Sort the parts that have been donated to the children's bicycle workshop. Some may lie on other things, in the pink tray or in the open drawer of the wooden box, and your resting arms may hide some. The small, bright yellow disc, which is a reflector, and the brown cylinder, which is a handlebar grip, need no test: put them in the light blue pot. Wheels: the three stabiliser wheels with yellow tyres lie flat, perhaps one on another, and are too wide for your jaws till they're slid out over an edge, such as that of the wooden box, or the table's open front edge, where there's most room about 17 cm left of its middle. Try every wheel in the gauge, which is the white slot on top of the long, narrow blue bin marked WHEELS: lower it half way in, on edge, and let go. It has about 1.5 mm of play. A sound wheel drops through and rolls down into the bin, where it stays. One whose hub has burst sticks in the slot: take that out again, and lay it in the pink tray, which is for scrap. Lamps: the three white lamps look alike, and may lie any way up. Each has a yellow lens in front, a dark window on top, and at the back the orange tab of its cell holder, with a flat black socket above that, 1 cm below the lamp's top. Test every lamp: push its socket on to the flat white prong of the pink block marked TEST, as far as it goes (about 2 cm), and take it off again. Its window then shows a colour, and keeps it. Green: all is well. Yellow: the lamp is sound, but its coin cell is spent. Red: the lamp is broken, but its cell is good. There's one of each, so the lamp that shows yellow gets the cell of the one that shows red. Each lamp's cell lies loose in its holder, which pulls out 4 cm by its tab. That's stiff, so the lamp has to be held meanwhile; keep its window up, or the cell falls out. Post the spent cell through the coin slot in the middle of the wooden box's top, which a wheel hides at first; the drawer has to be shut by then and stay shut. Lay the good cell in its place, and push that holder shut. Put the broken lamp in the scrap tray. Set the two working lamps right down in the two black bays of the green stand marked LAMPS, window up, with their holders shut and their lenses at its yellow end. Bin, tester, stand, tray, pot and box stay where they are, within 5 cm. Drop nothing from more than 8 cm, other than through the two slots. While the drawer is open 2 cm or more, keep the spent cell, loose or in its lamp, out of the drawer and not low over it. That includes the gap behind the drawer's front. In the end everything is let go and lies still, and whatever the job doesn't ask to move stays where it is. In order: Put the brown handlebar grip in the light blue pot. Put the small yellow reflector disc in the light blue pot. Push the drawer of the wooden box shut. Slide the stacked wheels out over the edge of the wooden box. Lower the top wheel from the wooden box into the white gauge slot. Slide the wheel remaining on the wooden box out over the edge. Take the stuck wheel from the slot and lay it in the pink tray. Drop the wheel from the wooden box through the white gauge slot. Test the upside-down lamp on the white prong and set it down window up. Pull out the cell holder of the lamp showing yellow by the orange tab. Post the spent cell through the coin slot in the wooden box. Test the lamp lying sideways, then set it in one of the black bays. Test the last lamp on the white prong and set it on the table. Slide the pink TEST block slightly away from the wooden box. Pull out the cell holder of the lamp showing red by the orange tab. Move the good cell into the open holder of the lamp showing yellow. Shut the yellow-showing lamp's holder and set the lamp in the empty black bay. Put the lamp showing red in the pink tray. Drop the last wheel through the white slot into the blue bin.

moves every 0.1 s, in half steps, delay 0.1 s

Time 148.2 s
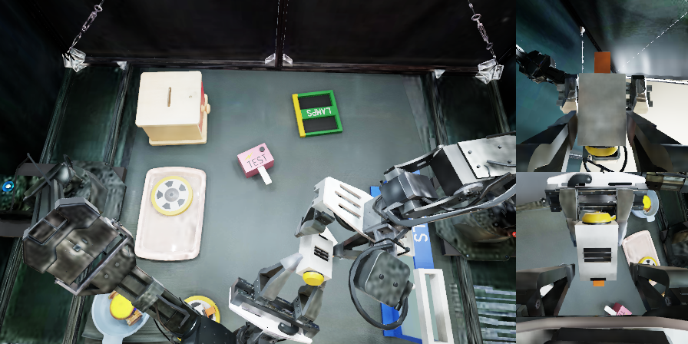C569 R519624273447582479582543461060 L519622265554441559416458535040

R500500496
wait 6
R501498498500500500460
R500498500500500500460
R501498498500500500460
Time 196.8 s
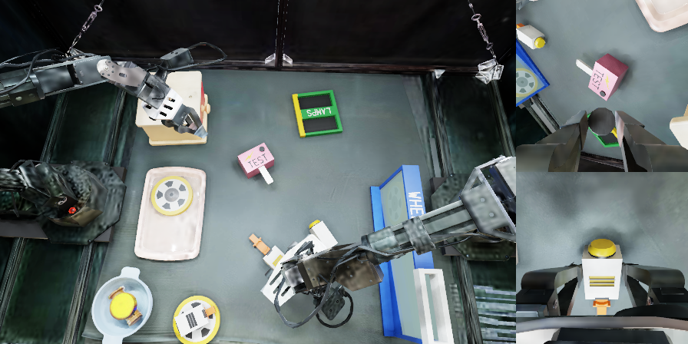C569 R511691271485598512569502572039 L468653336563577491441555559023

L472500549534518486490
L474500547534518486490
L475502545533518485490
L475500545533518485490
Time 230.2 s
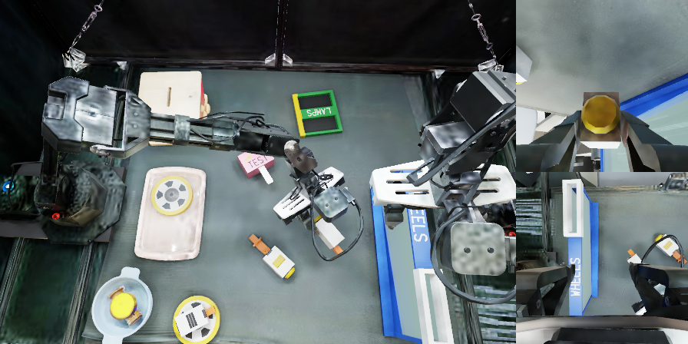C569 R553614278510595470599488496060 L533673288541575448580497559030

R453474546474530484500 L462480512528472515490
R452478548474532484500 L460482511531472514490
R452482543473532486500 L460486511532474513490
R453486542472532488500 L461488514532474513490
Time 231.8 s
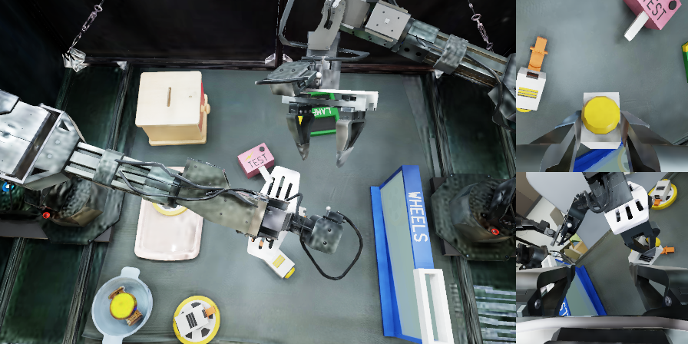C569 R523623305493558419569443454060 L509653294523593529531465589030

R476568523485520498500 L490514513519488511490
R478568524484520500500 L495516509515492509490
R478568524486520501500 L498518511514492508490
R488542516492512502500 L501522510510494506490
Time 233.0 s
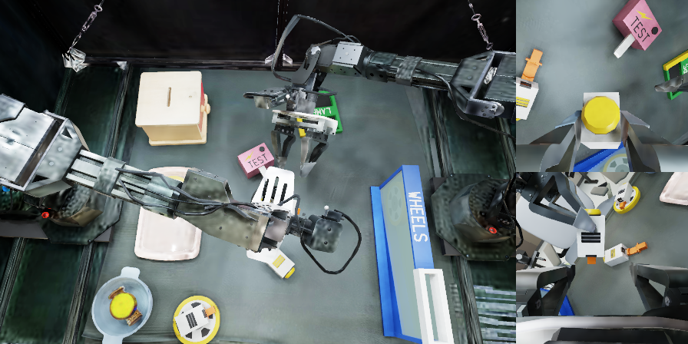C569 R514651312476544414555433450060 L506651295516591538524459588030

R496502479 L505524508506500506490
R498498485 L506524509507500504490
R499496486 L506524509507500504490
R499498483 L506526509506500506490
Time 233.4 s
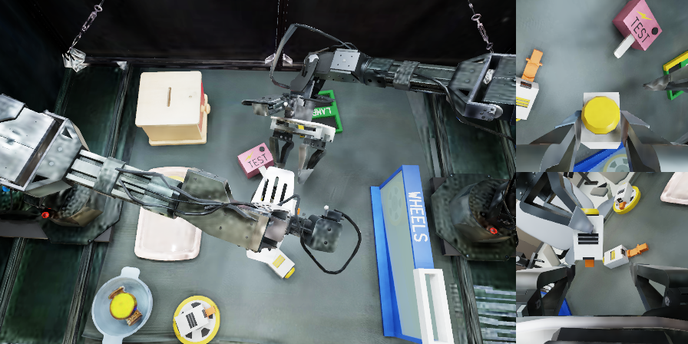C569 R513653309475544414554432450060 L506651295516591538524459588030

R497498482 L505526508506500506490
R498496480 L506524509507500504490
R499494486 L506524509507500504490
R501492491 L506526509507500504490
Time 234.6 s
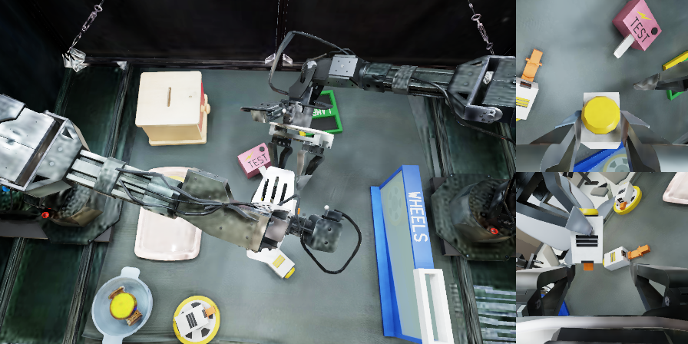C569 R512654307475543413555432451060 L506650295516591538524459588030

R502490497 L505526508506500506490
R503490499 L505526508506500506490
R503490499 L505526508506500506490
R500490500 L505526508506500506490
R500490500 L506526509506500506490
R500490500 L505518508505500503490
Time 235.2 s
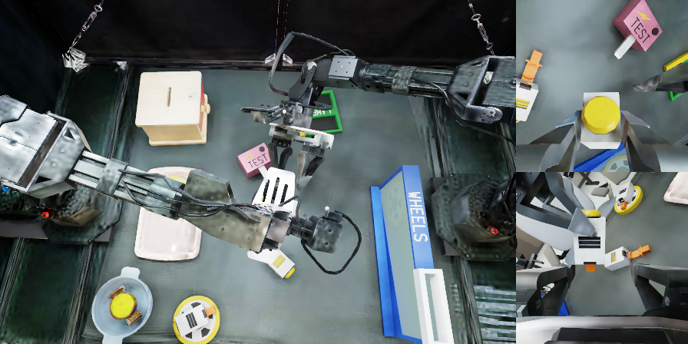C569 R512654306476543413555432451060 L506652295515591539524459588030

R500490500 L504510505
R500490500 L502508504
R500490500 L502508504
R500490500 L502508504
R500492500 L503508502
R500492500 L503508502
R500492500 L502508504
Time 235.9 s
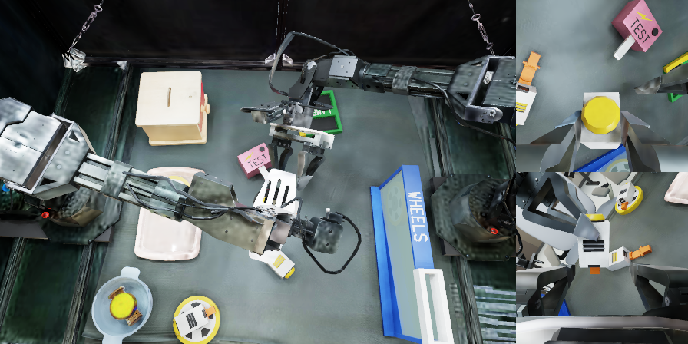C569 R512654306476543413555432451060 L506653296514591540525458587030

R500494500 L502504504
L502506501
L502506501
L502506501
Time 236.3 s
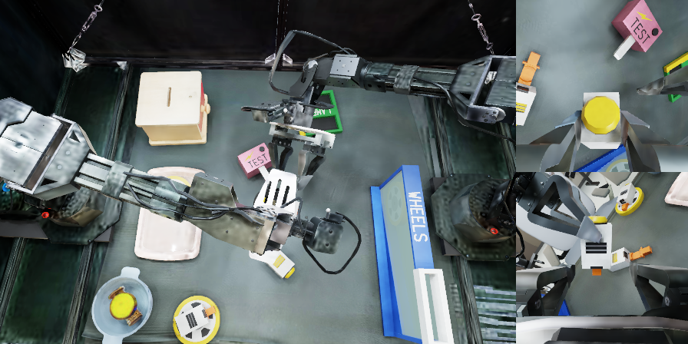C569 R512653306475543413555433451060 L507653296514591540525458587030

L501506503
R499506486498504492500 L501506503
R498508473497508486500 L501504503
R501510472495506485500 L501504503
R500510474496504491500 L501504503
R498512480497504493500 L501504503
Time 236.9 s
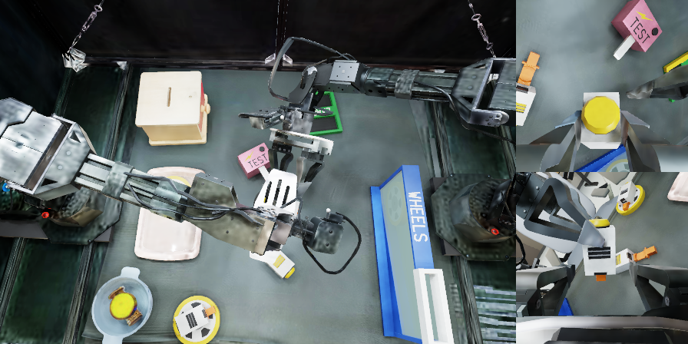C569 R512654302475543413551430451060 L507653296514591540525458587030

R497512482499504495500 L501504503
R499510483
R499510483
R499510486
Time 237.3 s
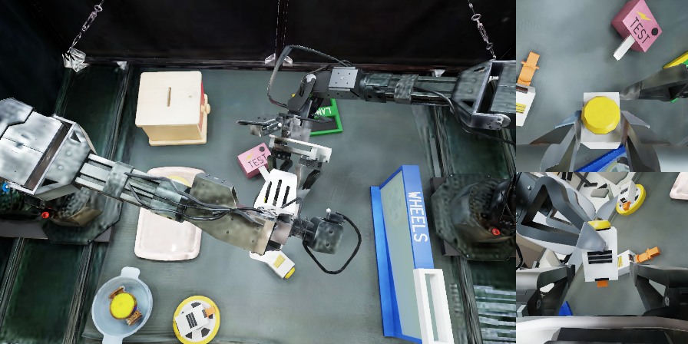C569 R511655300475543413549429450060 L507653296514590540525457587030

R499512486
R498510487
R501508491
R502506497
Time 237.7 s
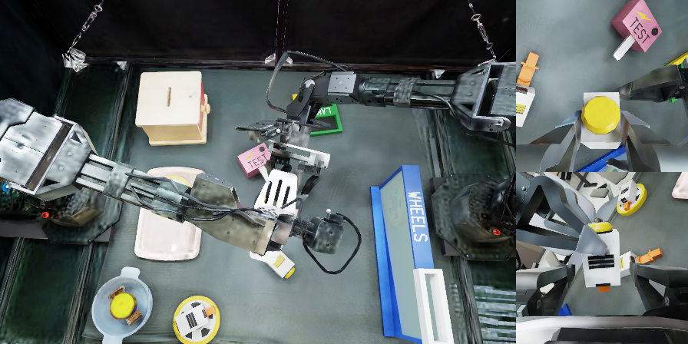C569 R511656297475543413549429450060 L507654296514590540525457587030

R503506499
R503506499
R502506501
R503504499
R503504499
R503504499
R503504499
R503504499
R502504501
hold
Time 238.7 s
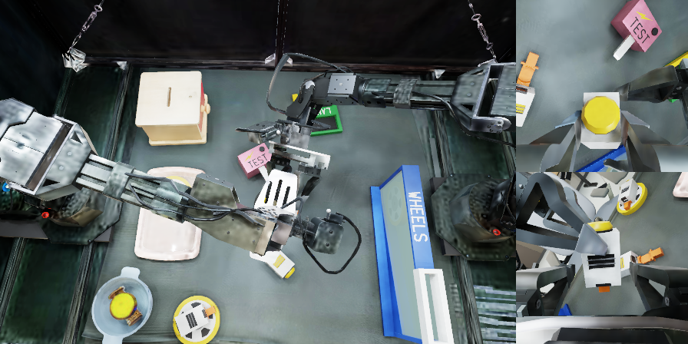C569 R511656297475543413549428450060 L507654296514590540525457587030

hold
R499502502499500497460
R499502502499500497460
R500502500498500499460
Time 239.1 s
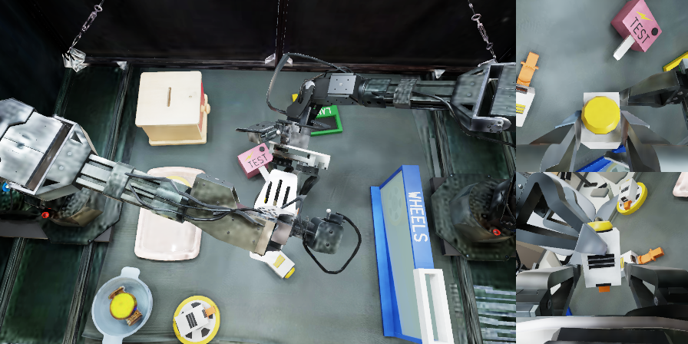C569 R511656297475543413548428450043 L507654296514590540525457587030

R500502500500500500461
R499502502500500500461
R499502502500500500461
hold
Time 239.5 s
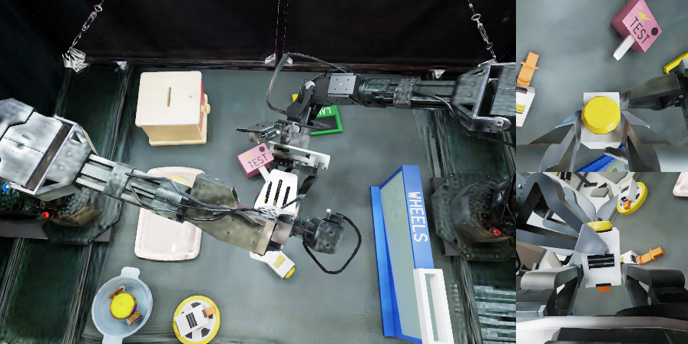C569 R511656297475543413548428450040 L507654296514590540525457587030

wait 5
L501500498500500500514
L500500500500500500514
L500500500500500500511
hold
hold
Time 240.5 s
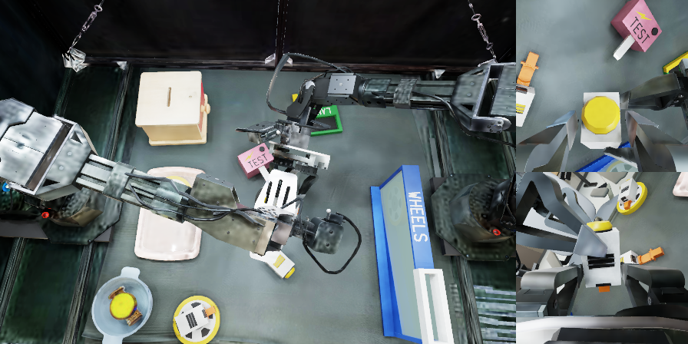C569 R511656297475543413548428450040 L507654296514590540525457587042

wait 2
L495482492
L493462484
L489438472
L484424465
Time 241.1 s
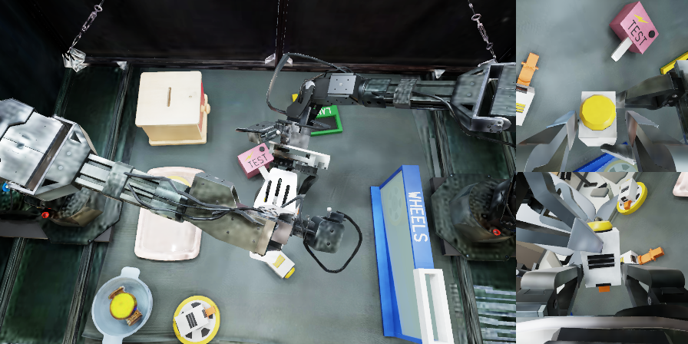C569 R511656297475543413548428450040 L506651295513590541524457587042

L488442469
R500504500503492502490 L467450482493504493500
R501508503509486505490 L444452489485504491500
R502508501512484507490 L431452493481504489500
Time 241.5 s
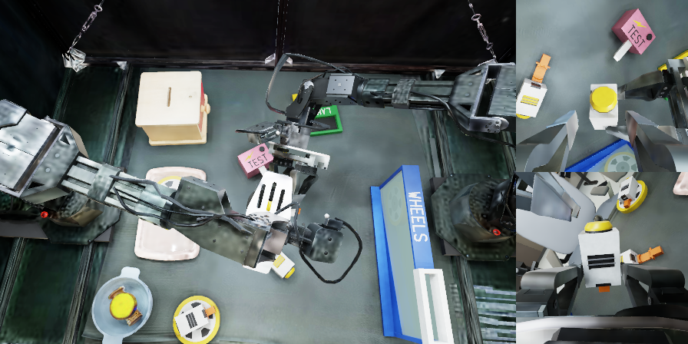C569 R511657297477544413550429451040 L502643291514591539524459588042

R501508498514480508490 L425464496481502489507
R500508500514480511490 L419472498481502489507
R500508500516478512490 L416476500480502487500
R500504500512484507490 L440484498485502491500
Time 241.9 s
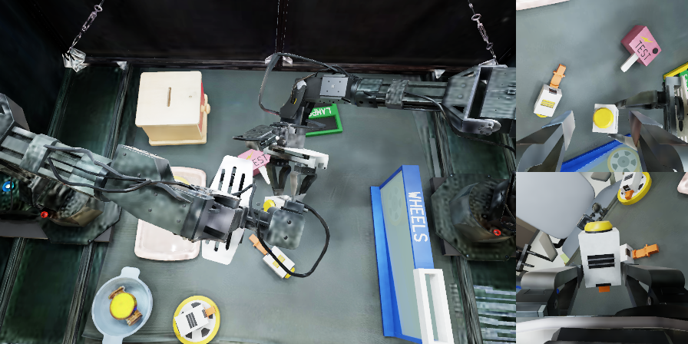C569 R511659298484550415559436451040 L489637292520594529522467592048

R500504500510484506490 L440486498486502492500
R500506500514482508490 L432488500484502492500
R499508502514478511490 L420482500481502489500
R498504499511484509490 L443488501486502492500
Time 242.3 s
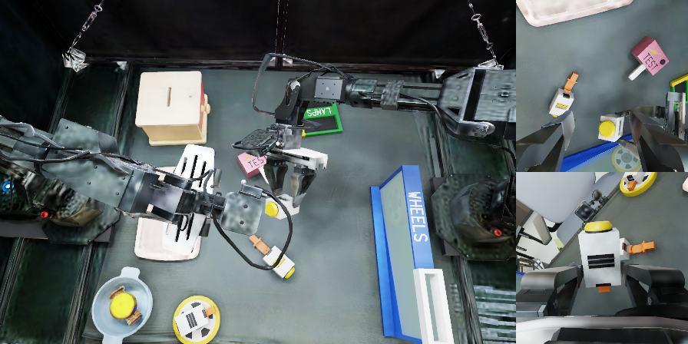C569 R512660298491556418567443453040 L478634292526595520522475594048

R498506499512484507490 L442490502487500494507
R499506502514482508490 L432492503485500493507
R500508500515478509490 L422488504482500491500
R498506499510486506490 L445494502487502494500
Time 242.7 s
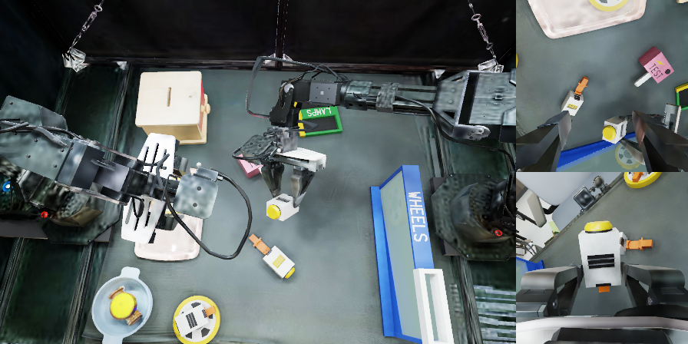C569 R512662299496562422575450457040 L466631292531594511521482596054

R500506500511484509490 L445496502487502494500
R501508503516478512490 L435496503484502495500
R501508503517478510490 L437494504484502495500
R500510500519474511490 L440496503487502494505
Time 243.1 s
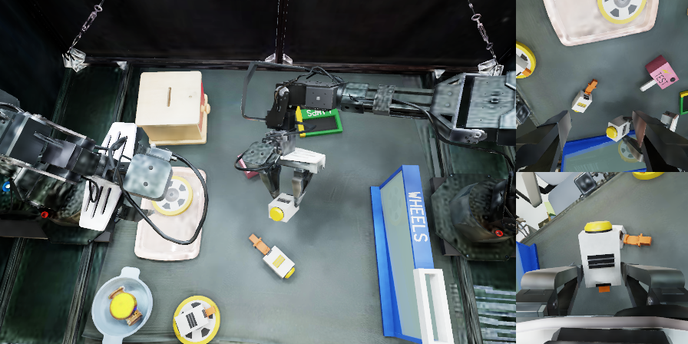C569 R512664299502568427582457462040 L455628293536593502519491598054

R499512502519470514490 L439498500486504496505
R500514504523468516490 L451500500489504498500
R500514504526468516490 L465504500493502500500
R500514504526468516490 L483508497
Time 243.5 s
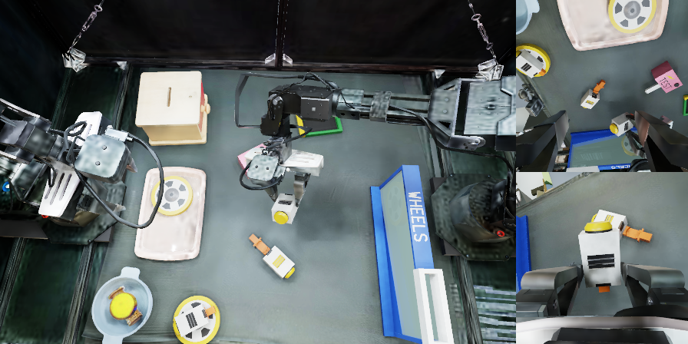C569 R513667300508577437591468474040 L445625294541591494519497598059

R498512503526466518490 L495510497
R499512506526466518490 L500512496
R496508507526466518490 L502512497
R498504508525468520490 L502512497
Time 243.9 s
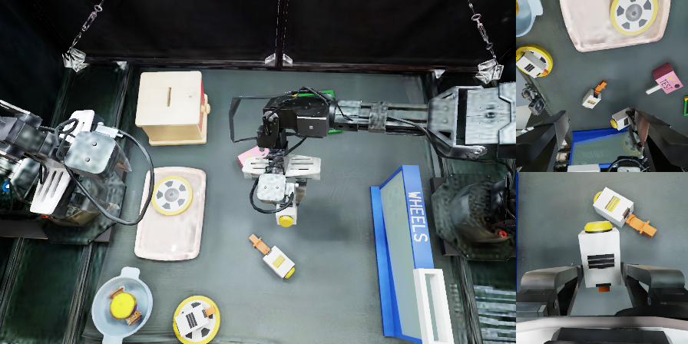C569 R513671301513586451597479491040 L444625294542591493519498598059

R499500506527468521490 L502512497
R500500507527468521490 L502512497
R501502505526468518490 L502512497
R503502507526466518490 L502510497
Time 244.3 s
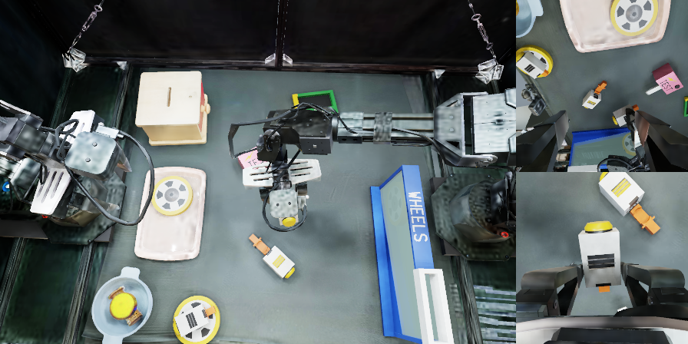C569 R513674302512594468599490509040 L443625294541591493519499598059

R503502507526466518490 L502506497
R503502507525466520490 L501504498
R503502507527468521490 L501504498
R502508508527468521490 L501504498
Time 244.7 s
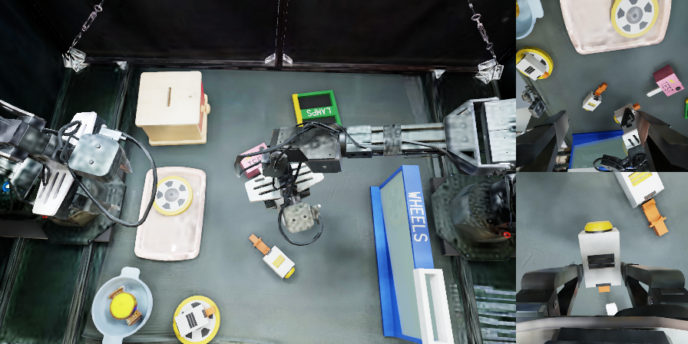C569 R513677303508598484596497529040 L444626294540591493520499598059

R500514512528466519490
R498520511519476514490
R498520511511488509490
R497516512506496506490
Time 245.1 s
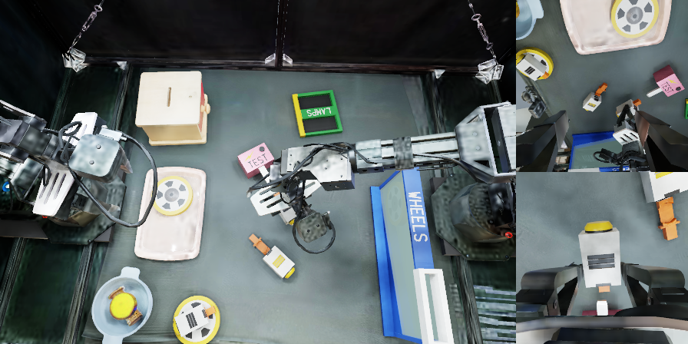C569 R512681304501600497589500545040 L444626294540591493520499598059

R498514511
R501516510
R505516508503498499490
R505518508
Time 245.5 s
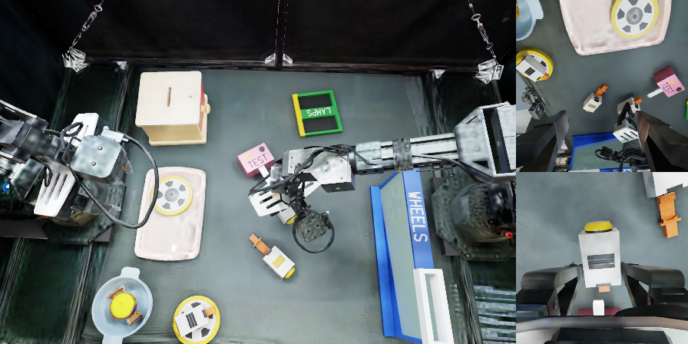C569 R511683305498600499588502547040 L444626294540592493520499598059

R505518510
R504522509
R505520510
R505514510
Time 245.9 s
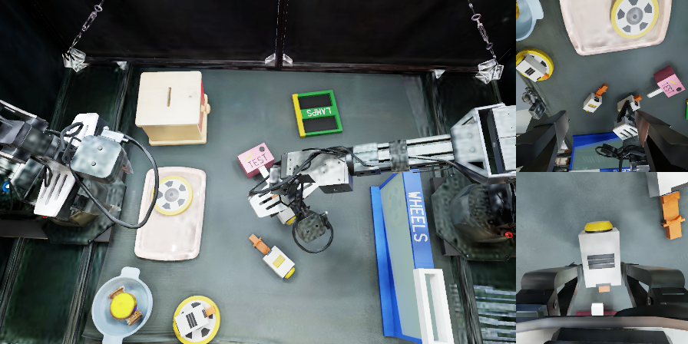C569 R511685305498600499588502548040 L444626294540592493520499598059

R505510510
R505508510
R505506510
R505504510
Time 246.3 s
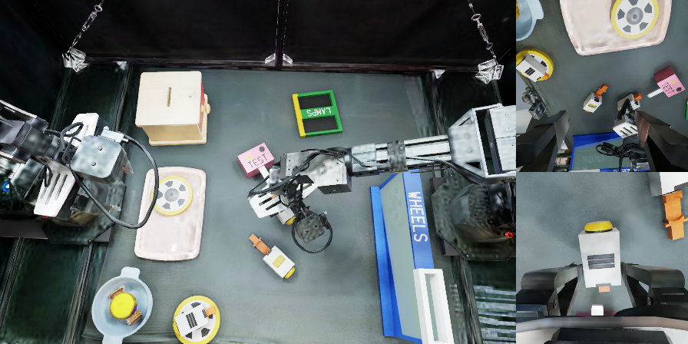C569 R511686306498600499588502548040 L444626294540592493520499598059

R505504510
R505504510
R505504510
R505504508
R503504507
R504502505
R503502502
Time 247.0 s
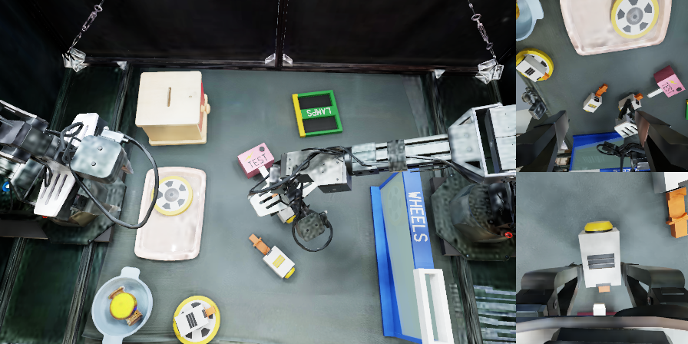C569 R511687306499600500588501548040 L444626294540592493520499598059

R503502502
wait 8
R499504502498508499490
R497506505495514497490
R497512505495512497490
R493512503496506500490
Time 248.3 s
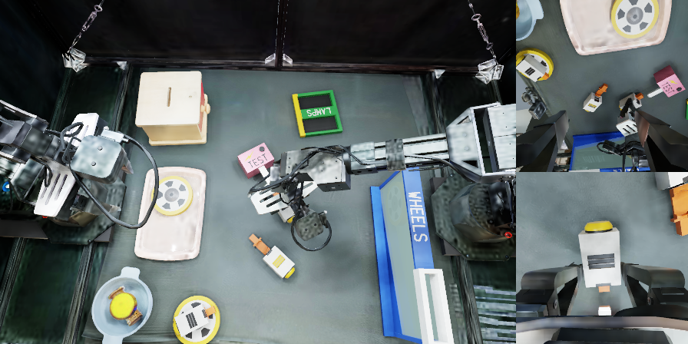C569 R512688307500600499590500543040 L444626294540592493520499598059

R491506499
R490506496
R492510498
R492506498
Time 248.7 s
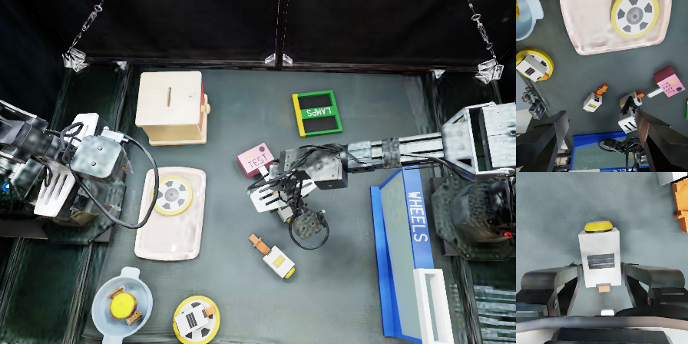C569 R512690308500600497591501542040 L444626294540592493520499598059

R494510499
R495512497
R497510498
R500500500
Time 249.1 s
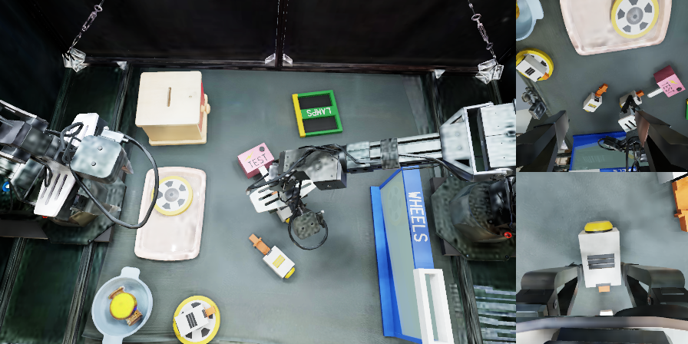C569 R511690308500600497591501541040 L444626294540592493520499598059

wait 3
R493494512
R481480528
R473476537
R476480528
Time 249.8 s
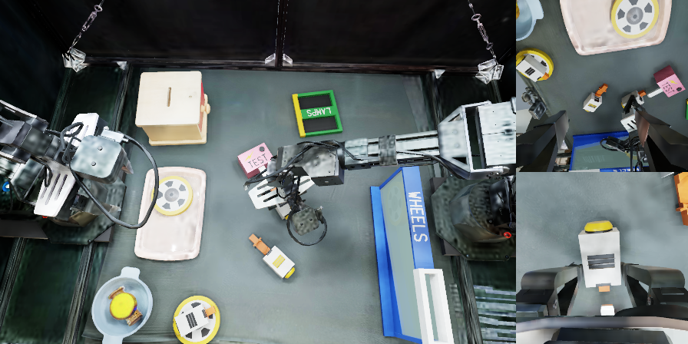C569 R511689310501600497591500542040 L444626294540592493520499598059

R487488511
R491494499
R490494496
R490494496
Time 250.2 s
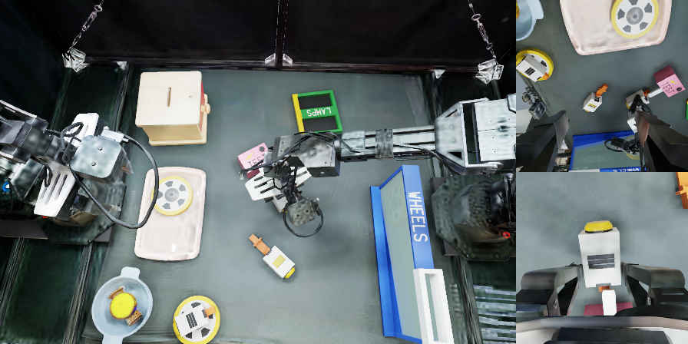C569 R509688313501600497591500541040 L444626294540592493520499598059

R490494496
R490494496
R490496496
R495498497
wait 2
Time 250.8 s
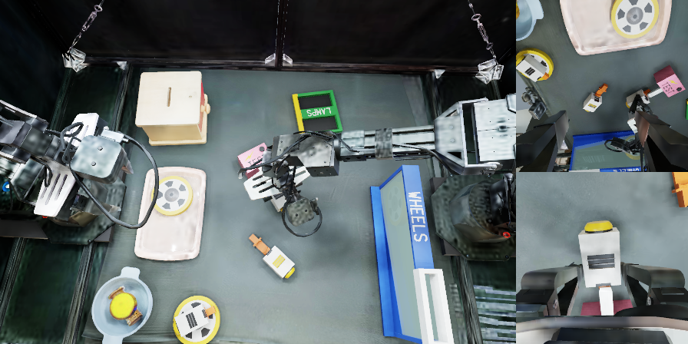C569 R508687313500600497591501541040 L444626294540592493520499598059

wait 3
R496500502
R494500506
R494500510
R494500513
R493500515
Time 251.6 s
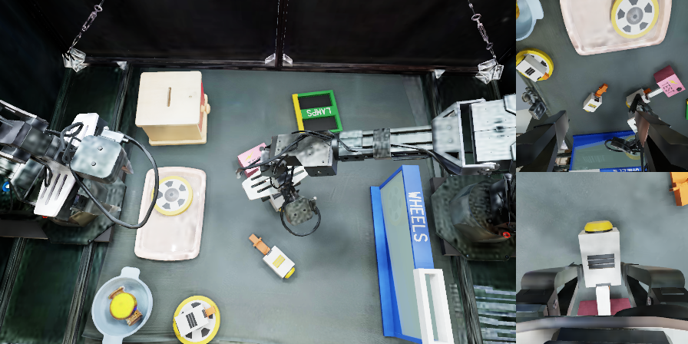C569 R507687314500600497591501542040 L444626294540592493520499598059

R493500519
R495502520
R494500522
R495500523
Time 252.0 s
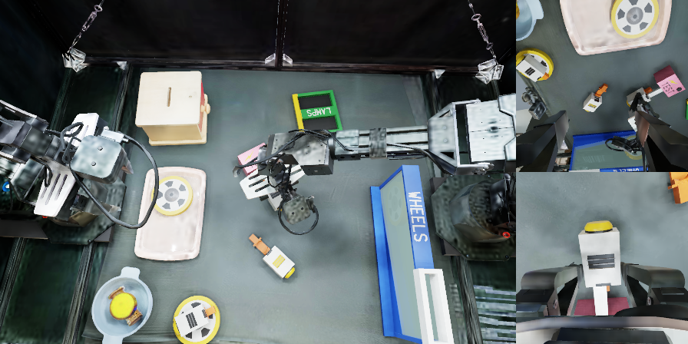C569 R506687314501600496590501543040 L444626294540592493520499598059

R498500522
R498498522
R498498522
R498498522
R498498522
R496498521
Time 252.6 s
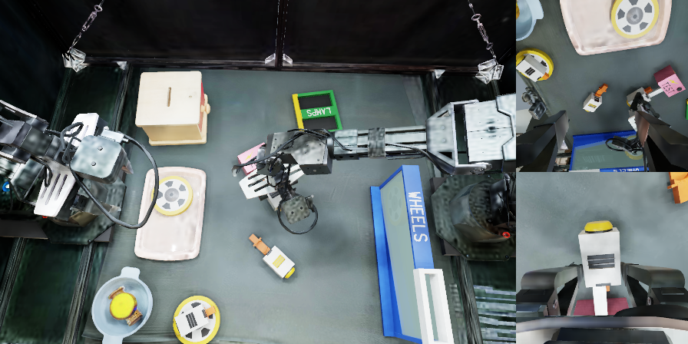C569 R506687314501600496590501543040 L444626294540592493520499598059

R498500515
R499502509
hold
hold
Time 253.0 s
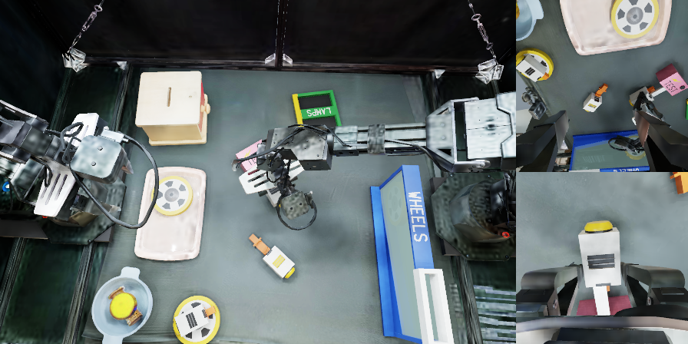C569 R506687316500600496591501542040 L444626294540592493520499598059

hold
R503500495
R509502489
R509500489
R512500484
R516500477
